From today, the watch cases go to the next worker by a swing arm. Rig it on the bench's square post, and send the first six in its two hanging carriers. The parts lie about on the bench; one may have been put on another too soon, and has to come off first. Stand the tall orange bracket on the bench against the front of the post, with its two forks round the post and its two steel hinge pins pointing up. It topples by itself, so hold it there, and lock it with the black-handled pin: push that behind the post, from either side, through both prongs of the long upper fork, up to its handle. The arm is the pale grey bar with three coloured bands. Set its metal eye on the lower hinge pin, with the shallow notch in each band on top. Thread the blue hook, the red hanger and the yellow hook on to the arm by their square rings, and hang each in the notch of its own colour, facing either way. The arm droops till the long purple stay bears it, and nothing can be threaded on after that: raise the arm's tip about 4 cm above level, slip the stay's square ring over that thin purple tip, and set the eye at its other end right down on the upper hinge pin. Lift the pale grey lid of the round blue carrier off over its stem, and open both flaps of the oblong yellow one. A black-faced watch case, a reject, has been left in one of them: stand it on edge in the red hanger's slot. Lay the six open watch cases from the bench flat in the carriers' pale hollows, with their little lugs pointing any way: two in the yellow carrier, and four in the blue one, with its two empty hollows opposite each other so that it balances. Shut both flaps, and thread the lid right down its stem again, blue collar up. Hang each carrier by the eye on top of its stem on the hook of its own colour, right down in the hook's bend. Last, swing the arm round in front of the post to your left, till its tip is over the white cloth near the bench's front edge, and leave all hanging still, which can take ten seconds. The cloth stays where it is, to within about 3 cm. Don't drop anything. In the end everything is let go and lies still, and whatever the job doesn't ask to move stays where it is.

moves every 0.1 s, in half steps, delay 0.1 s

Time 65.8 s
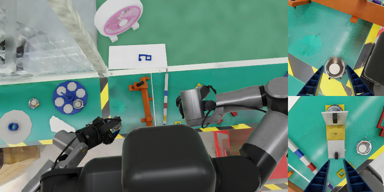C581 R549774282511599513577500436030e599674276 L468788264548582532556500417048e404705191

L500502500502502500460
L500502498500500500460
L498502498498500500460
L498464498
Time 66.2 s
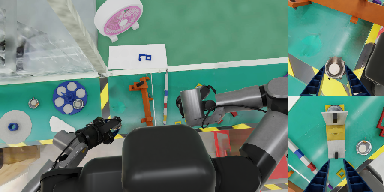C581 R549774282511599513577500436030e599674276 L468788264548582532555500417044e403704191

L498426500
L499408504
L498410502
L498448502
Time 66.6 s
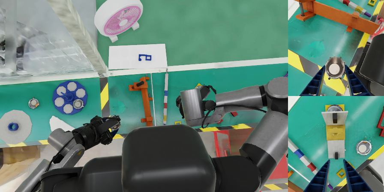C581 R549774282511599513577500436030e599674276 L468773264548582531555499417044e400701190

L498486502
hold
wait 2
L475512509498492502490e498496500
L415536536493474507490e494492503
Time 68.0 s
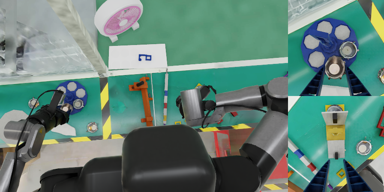C581 R549774282511599513577500436030e599674276 L411781283517589543593500463044e394695194

hold
hold
L500512502
L500524502
L502526502
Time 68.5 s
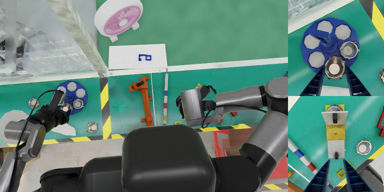C581 R549774282511599513577500436030e599674276 L411782283517589543593500463044e395695194

L502518502
L502512502
L503506508
L504502513
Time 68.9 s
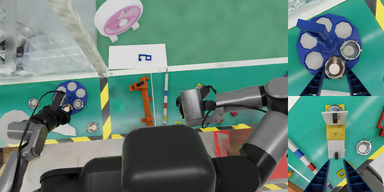C581 R549774282511599513577500436030e599674276 L411786284517589543593500463044e396697195

L503500508500500500514
L501500504500498500506
hold
hold
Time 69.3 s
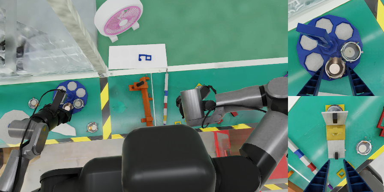C581 R549774282511599513577500436030e599674276 L411786285517589543593500463051e396698196

hold
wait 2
L495502505
L491502509
L492502501
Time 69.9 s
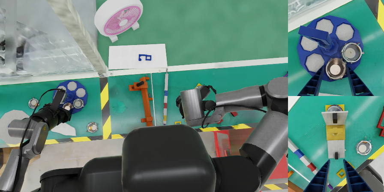C581 R549774282511599513577500436030e599674276 L411786286517589543593500464050e396698196

L493500491
L490500487
L490500487
L501500494
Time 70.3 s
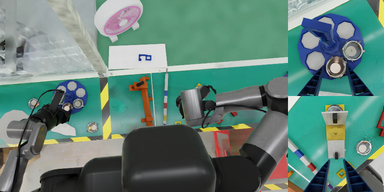C581 R549774282511599513577500436030e599674276 L410786284517589543593500463050e396698196

L512500502
L517500506
L519500506
L510500497
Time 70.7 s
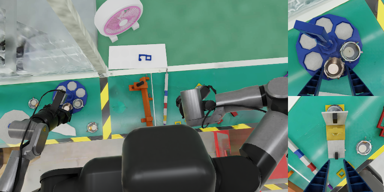C581 R549774282511599513577500436030e599674276 L411786285516589543593500464050e396698195

L503502488
L498502484
L496500485
L495500491
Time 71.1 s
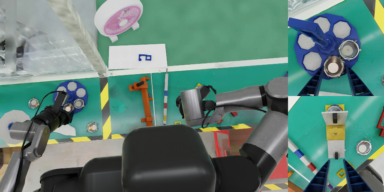C581 R549774282511599513577500436030e599674276 L412786283517589543593500463050e397698194

L497500496
L493454505
L489410511
L489436511
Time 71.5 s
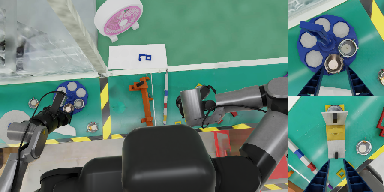C581 R549774282511599513577500436030e599674276 L412780283517589543593499464050e395696193

L496484501
L501502494
hold
hold
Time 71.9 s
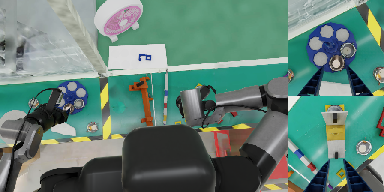C581 R549774282511599513577500436030e599674276 L411775283517589543593500463050e393691193

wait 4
L531504478498522504500e492486499
L601510416495566507500e479456491
L658512353494596503500e472432486
L635508356492576497500e479442489
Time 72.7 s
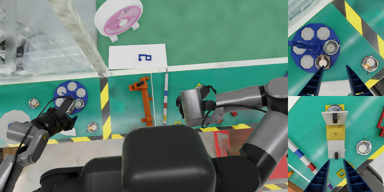C581 R549774282511599513577500436030e599674276 L429776268529590532570503429050e390686192

L562502425494532497500e490474497
L512500483498508500500
hold
hold
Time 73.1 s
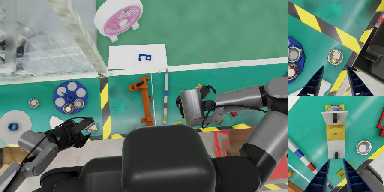C581 R549774282511599513577500436030e599674276 L437776259534590525559500420050e388681191

hold
hold
L504512502500500500516
L507524505500498500516
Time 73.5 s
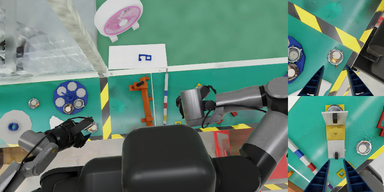C581 R549774282511599513577500436030e599674276 L437777259534590525559500419053e389681191

L511528507500498500509
L511526507
L507516505
L507516505
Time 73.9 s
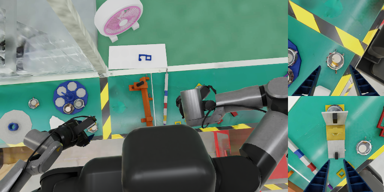C581 R549774282511599513577500436030e599674276 L439782260534591525560500420065e391687192

L507522507
L509526507
L511528507
L507518505
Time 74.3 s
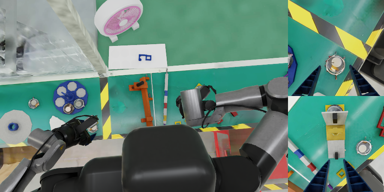C581 R549774282511599513577500436030e599674276 L440787261534591525560500420065e392691193

L504506502500500500460
L500500502500500500460
L502500500500500500460
L502500500500500500460
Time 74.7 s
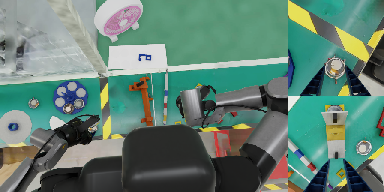C581 R549774282511599513577500436030e599674276 L441788262534591525560500420044e393693193

L500500500500500500460
L502500500502500500460
L502458502
L502416500
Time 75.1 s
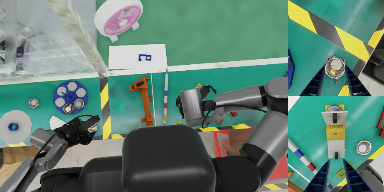C581 R549774282511599513577500436030e599674276 L441787261534591525560500420044e393691193

L498398504
L498400502
L498400502
L498400502
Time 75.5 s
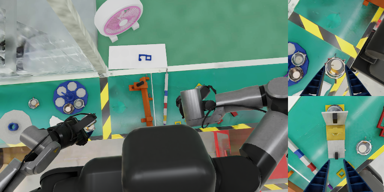C581 R549774282511599513577500436030e599674276 L441767262534590525560500420043e387679193

L496442501
L496484501
hold
hold
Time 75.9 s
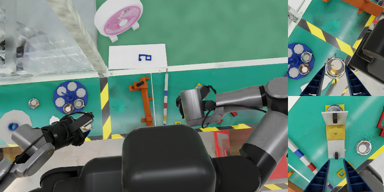C581 R549774282511599513577500436030e599674276 L441757262534591525560500420043e385670193

hold
L496500503e500500502
L482508514500500502490e499506504
L462518525501500506490e501516510
L449528538503502510490e500526514
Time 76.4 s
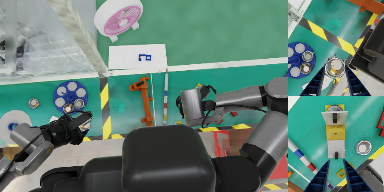C581 R549774282511599513577500436030e599674276 L438758263533591526559501420043e385671194

L436534544502504512490e501532522
L427538553500504512490e502536529
L422540557499506510490e503540537
L424542561499508510490e505542543
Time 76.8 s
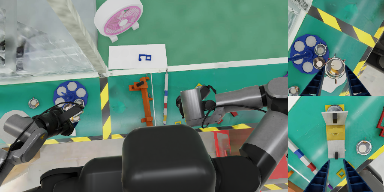C581 R549774282511599513577500436030e599674276 L424766273525593525556507417043e385678199

L428542559499508510490e508542549
L434540558497512508490e509542556
L442536557495514505490e512540564
L454532559494514501490e513534570
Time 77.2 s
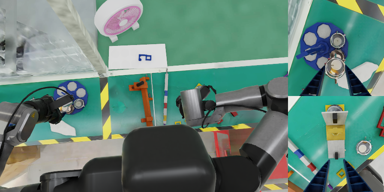C581 R549774282511599513577500436030e599674276 L408774284521596521548509413043e387686209

L465530554494516499490e517528573
L475524551494518499490e519524573
L486518549494518497490e521518573
L494510548497518496490e521510571
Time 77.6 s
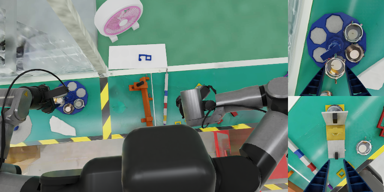C581 R549774282511599513577500436030e599674276 L401781295524596513534504406043e391692225

L499506542497518496490e522506567
L503502537497516496490e522502561
L508498533497514496490e521498553
L507496525498512498490e519496545
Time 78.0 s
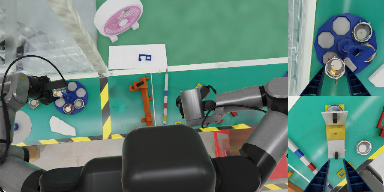C581 R549774282511599513577500436030e599674276 L401782302527596508523501403043e394693236

L506496519498510498490e514496532
L505498511498506498490e509498521
L503498506e505500509
hold
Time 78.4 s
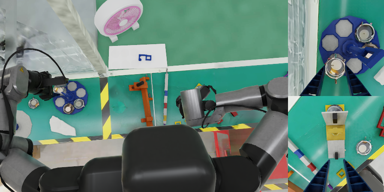C581 R549774282511599513577500436030e599674276 L401781305529596505518500402043e397692242

hold
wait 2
L502512500
L502524500
L502528498
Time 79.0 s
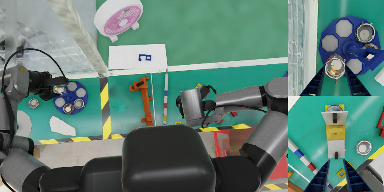C581 R549774282511599513577500436030e599674276 L401782305529595505517500402043e397693243

L502520498
L502514500
L506506501
L512502502e494490501
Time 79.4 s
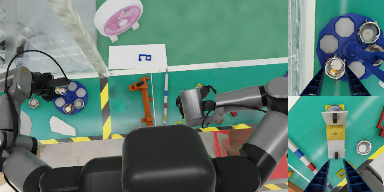C581 R549774282511599513577500436030e599674276 L402786305529595505518500402043e399694244

L508502501500500500514e494490501
L502502498500502502507
hold
hold
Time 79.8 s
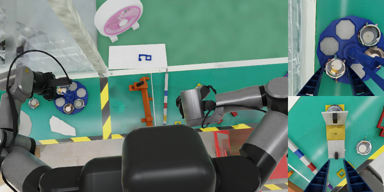C581 R549774282511599513577500436030e599674276 L404786305529595505517500401051e398693244

L497502496
L496502498
hold
L501502506
